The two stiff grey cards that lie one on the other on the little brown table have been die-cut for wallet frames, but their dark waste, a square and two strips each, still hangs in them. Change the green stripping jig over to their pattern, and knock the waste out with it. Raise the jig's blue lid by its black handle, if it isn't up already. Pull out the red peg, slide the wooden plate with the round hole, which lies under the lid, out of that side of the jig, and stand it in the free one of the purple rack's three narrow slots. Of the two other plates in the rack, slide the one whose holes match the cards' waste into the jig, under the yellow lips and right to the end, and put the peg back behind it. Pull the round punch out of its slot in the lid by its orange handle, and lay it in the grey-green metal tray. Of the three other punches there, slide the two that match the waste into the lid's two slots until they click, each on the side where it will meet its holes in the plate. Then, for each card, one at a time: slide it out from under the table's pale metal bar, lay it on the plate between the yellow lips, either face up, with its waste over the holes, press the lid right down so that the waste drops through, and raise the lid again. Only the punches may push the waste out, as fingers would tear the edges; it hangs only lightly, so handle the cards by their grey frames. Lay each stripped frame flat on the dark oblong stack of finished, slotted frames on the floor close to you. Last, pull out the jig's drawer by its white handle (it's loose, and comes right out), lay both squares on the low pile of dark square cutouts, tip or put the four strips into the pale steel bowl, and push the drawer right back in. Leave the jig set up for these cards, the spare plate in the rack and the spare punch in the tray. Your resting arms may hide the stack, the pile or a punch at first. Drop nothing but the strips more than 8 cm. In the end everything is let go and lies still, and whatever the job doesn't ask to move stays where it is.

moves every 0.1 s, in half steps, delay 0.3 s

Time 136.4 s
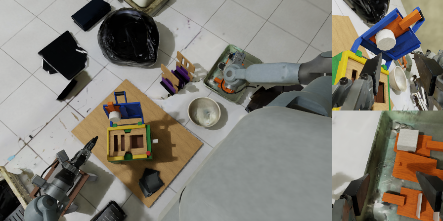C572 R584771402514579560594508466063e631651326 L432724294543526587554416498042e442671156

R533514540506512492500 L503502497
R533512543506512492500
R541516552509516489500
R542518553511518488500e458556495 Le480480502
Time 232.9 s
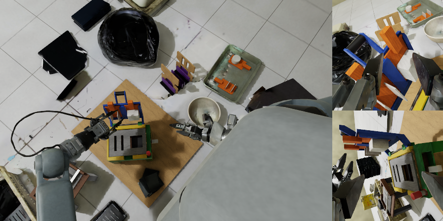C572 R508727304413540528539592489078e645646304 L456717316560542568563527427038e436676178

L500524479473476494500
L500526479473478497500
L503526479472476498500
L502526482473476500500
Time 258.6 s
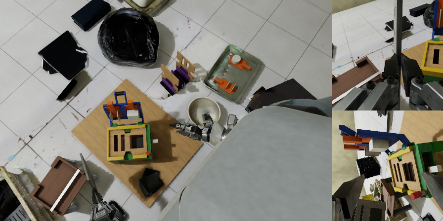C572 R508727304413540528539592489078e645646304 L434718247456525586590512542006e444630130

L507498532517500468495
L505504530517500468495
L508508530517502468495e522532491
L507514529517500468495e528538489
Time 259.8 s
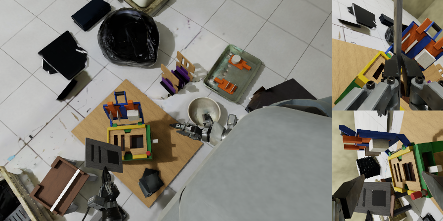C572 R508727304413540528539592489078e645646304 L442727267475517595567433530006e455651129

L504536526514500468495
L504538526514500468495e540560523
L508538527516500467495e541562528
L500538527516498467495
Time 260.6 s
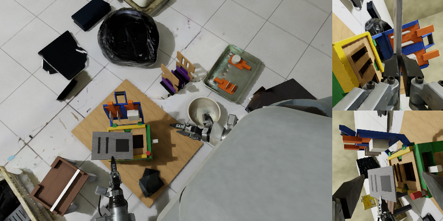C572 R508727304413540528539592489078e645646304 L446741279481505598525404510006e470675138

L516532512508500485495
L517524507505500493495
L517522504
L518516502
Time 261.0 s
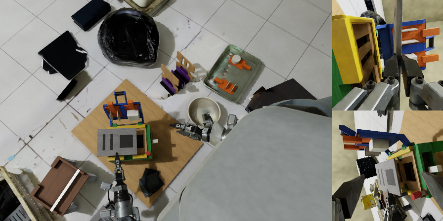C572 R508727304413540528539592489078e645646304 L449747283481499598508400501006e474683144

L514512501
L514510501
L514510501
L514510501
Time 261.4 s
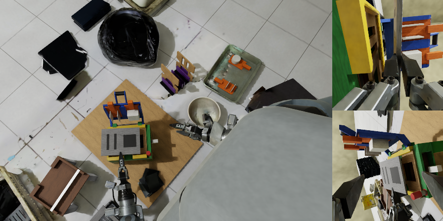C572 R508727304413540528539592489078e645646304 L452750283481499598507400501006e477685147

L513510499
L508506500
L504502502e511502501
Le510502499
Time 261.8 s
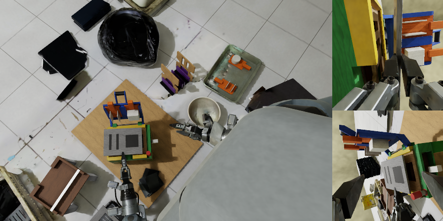C572 R508727304413540528539592489078e645646304 L454752284481499598507400501006e478686147

hold
hold
hold
hold
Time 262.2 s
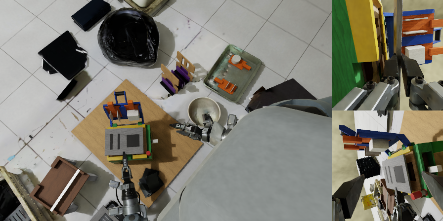C572 R508727304413540528539592489078e645646304 L455752284481499598507400500006e479687148

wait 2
L507504499500498497495
L514508501
L513512502
L508514500
L503516500
L501516501
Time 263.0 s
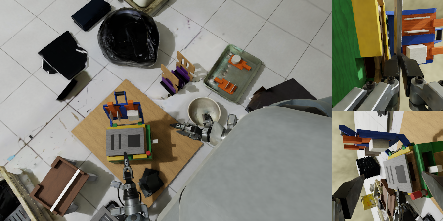C572 R508727304413540528539592489078e645646304 L457754284480499598506400501006e481688148

L501514501
L501508501
L507502502
L511500501
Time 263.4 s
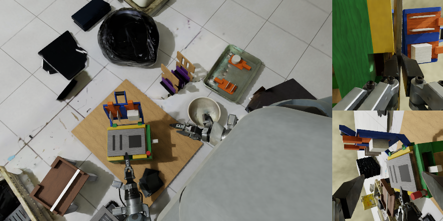C572 R508727304413540528539592489078e645646304 L457757284480500598506400501006e481689150

L510502502500500494495
L506504500498500489495
L503502500496500490495
L500500500496500493495
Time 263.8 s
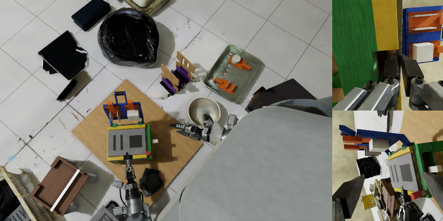C572 R508727304413540528539592489078e645646304 L458758284480500598505400501006e482689150

hold
hold
hold
hold
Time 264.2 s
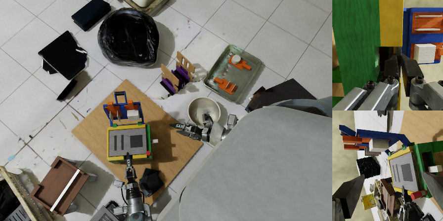C572 R508727304413540528539592489078e645646304 L458758284480503598499400503006e482688149

L500498497500500500514
L500496497500500500508
L500496500500500500505
hold
hold
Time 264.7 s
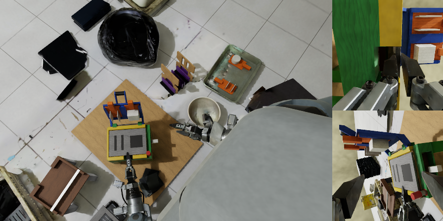C572 R508727304413540528539592489078e645646304 L458758284480503598499400503014e482688149

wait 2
L501498483
L505498466
L509490459
L509480465
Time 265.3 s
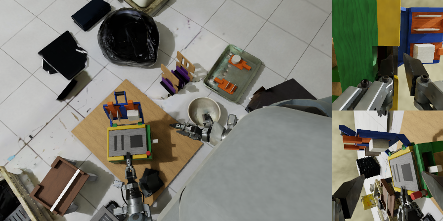C572 R508727304413540528539592489078e645646304 L458757283480503598499400503013e482687147

L507470475
L507464481
L504456502494498500500
L502452520492498500500
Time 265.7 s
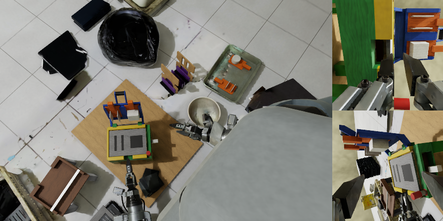C572 R508727304413540528539592489078e645646304 L460754276480503598499400503013e481683142

L499424550493498498510
L495412566487496498510e498484486
L497398581486498496507e497494494
L497396583488498495500
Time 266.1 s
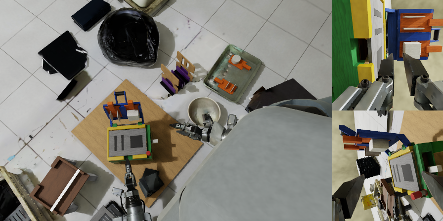C572 R508727304413540528539592489078e645646304 L459746279478511597498401511016e479678137

L492400587486500496510
L491406592483502493510
L492410599481506493507
L493416603479508495500
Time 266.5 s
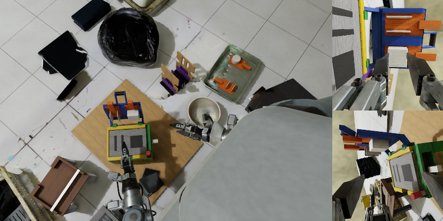C572 R508727304413540528539592489078e645646304 L458730294477526594494404526026e476679140

L492430593480510496510e463558606
L494448578485510498510e465546601
L491464562486508499506
L495476545489506499500
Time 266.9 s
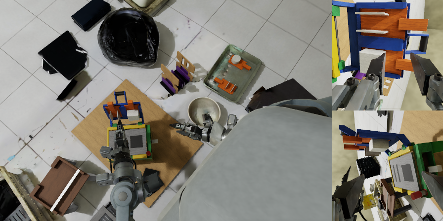C572 R508727304413540528539592489078e645646304 L457717312484545588491411544035e469687154

L497484538492506500500
L500492533489506499500
L497492530490506501500
L499492525494506500500
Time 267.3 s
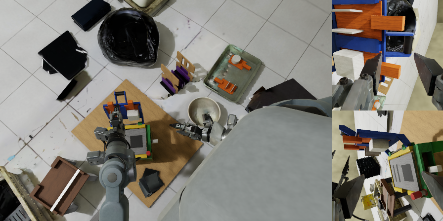C572 R508727304413540528539592489078e645646304 L455712322488553584492415552041e463693170

L498498518494504500500
L499498517494502500500
L500498518494502500500
L500498518494504500500
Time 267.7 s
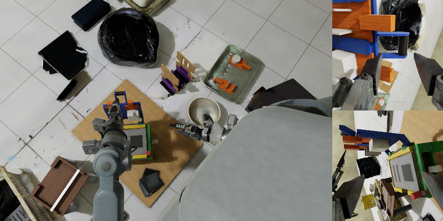C572 R508727304413540528539592489078e645646304 L455711326491558581493419558041e459694179

L499498517494504500500
L498498510
L501500504
L504502502
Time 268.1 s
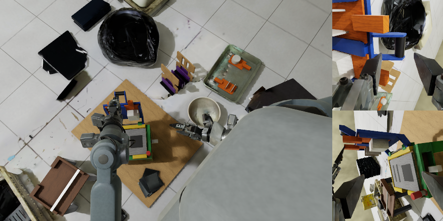C572 R508727304413540528539592489078e645646304 L454710329493561579494421561041e457694184

L504502502
hold
hold
hold
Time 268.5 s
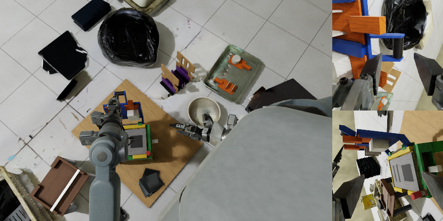C572 R508727304413540528539592489078e645646304 L454710330493562578494421561041e456694186

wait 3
L499510514
L499520525
L500516521
L499514517
L499512520
L499514517
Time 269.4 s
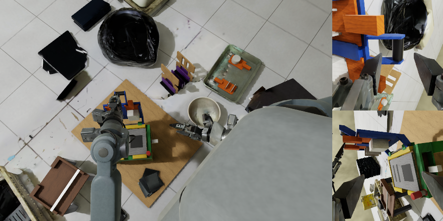C572 R508727304413540528539592489078e645646304 L455713333493562578494422562041e457694189

L499510514
L498506510
L499504511
L499506511
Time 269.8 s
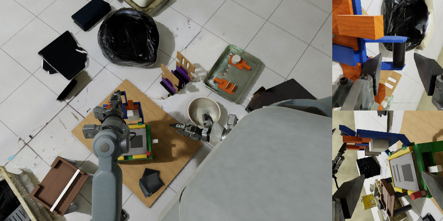C572 R508727304413540528539592489078e645646304 L454715336493562578494422562041e457695191

L501508513
L499508511
L500504506501500501460
L500500503501500501460
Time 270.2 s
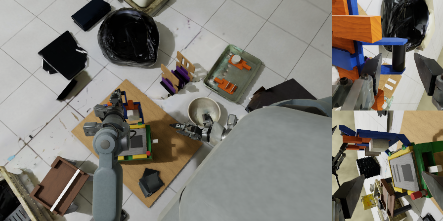C572 R508727304413540528539592489078e645646304 L454717339493562578494421562041e458695193

L500500500500500500471
L500500500500500500484
L500500500500500500484
L500500500500500500484
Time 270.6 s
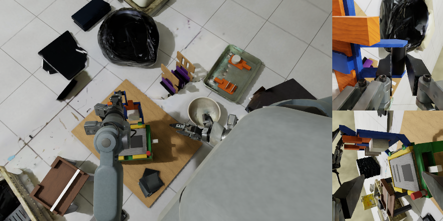C572 R508727304413540528539592489078e645646304 L454717339493561579495421561017e458695193

L503490470
L506480444
L507476432
L505484431
L505488428
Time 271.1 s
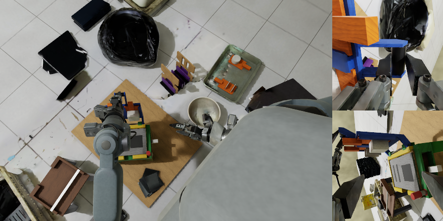C572 R508727304413540528539592489078e645646304 L455715334493561579495421561017e457695189

L507492432
L507500432
L507504427e521480419
L507506430e523478421
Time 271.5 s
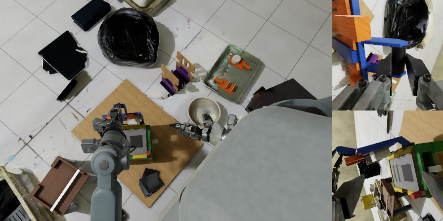C572 R508727304413540528539592489078e645646304 L456712321493561579495421561017e458692175

L507514432
L507520430
L507522432
L506530435
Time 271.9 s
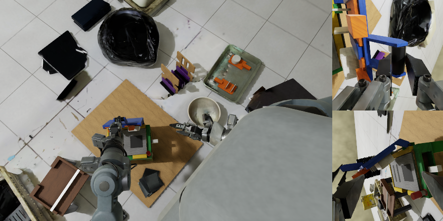C572 R508727304413540528539592489078e645646304 L457713307493561579495421561017e461687160

L506534435
L506536435
L506544441
L506548444e521456449
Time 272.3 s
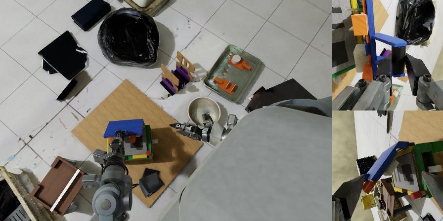C572 R508727304413540528539592489078e645646304 L458718294493561579495421560017e463678145

L504548445e522460456
L504558448
L504560453
L504558456
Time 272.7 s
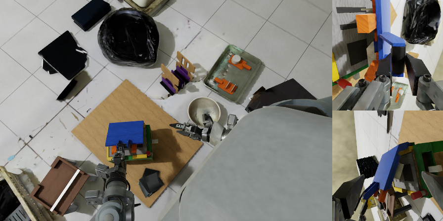C572 R508727304413540528539592489078e645646304 L459726283493561579495421561017e466669135

L503542470
L502532482
L501530486
L502534485
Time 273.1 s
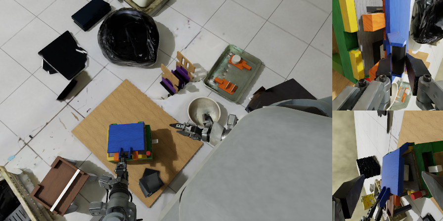C572 R508727304413540528539592489078e645646304 L459736276493561579495421561017e468664130

L501526489
L502516493
L500514494
L500512494
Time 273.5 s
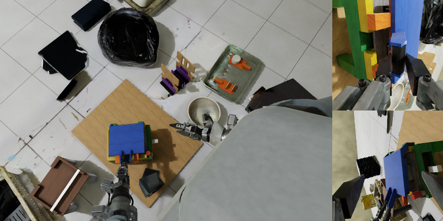C572 R508727304413540528539592489078e645646304 L460742273493562578495421562017e469664129

L500512494
L500514494
L500514494
L502506496
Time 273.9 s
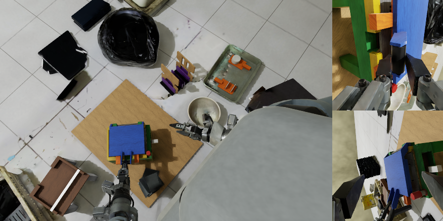C572 R508727304413540528539592489078e645646304 L460745272493561579495421561017e470664129

hold
hold
hold
L499462514
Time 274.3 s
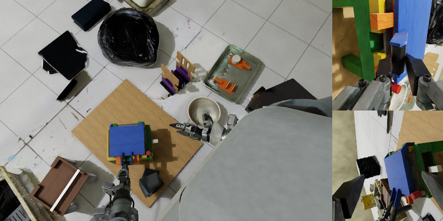C572 R508727304413540528539592489078e645646304 L460746272493561579495421561017e470664129

L498424531
L497404551
L497404562
L494406578507502499490
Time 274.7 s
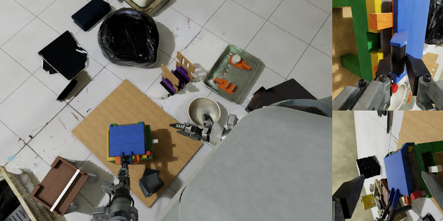C572 R508727304413540528539592489078e645646304 L460740274493563577494422563017e469665130

L494408589508502500490
L493434579e498572569
L495456569e499566571
L495468558
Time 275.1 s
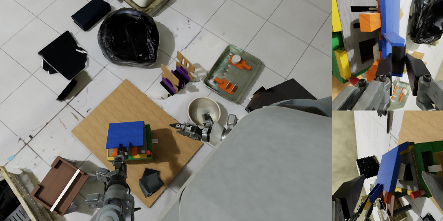C572 R508727304413540528539592489078e645646304 L458723287493562578495421562017e466672138

L495476561
L495478566
L495482563
L495490563
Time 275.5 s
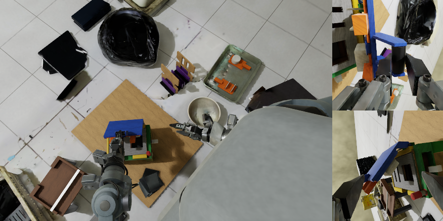C572 R508727304413540528539592489078e645646304 L457715300493561579495421561017e465684152

L495494569
L495498566
L495506566
L495510566
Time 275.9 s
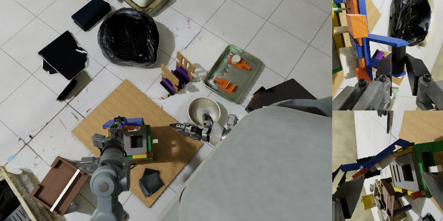C572 R508727304413540528539592489078e645646304 L456712314493561579495421561017e463692168

L495512561e506518567
L497510535e509512540
L498512528
L497514530
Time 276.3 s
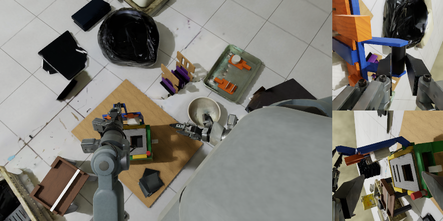C572 R508727304413540528539592489078e645646304 L455713327493561579495421561017e462696181

L497514530
L499514523
L499512517
L499510514
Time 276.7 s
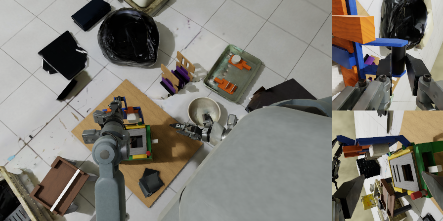C572 R508727304413540528539592489078e645646304 L455714333493561579495421561017e463697188

L498510513
L498510513
L498508513
L499508511
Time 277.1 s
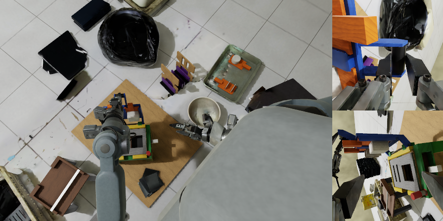C572 R508727304413540528539592489078e645646304 L454716337493561579495421561017e463698192

L500506506e487494504
Le487494498
hold
hold
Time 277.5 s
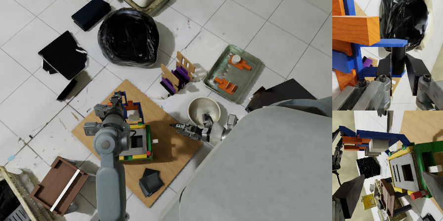C572 R508727304413540528539592489078e645646304 L454717339493561579495421561017e462698193

hold
L500502497500500500526
L500502497500500500526
L500500500500500500521
L501498501500500500506
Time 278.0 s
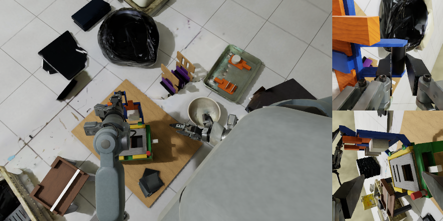C572 R508727304413540528539592489078e645646304 L454717339493561579495421561020e461697193

hold
hold
hold
hold
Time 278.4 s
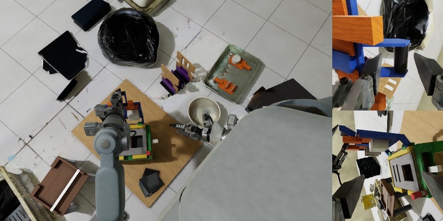C572 R508727304413540528539592489078e645646304 L455717339493561579495421561041e461697191

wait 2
L500478473
L502458445
L502462436497508505496
L506478441495516510500
L502500445492522515500
L502514445488528519500
L500522452486530520500
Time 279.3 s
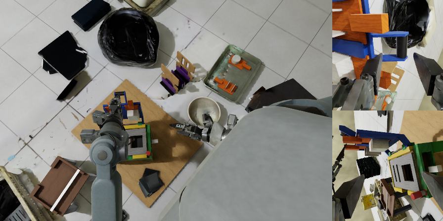C572 R508727304413540528539592489078e645646304 L455711327496563577501422563039e457694185

L501524459488530519500
L502532463488530519500
L502534466488530519500e477478486
L500536470486530520500e475478493
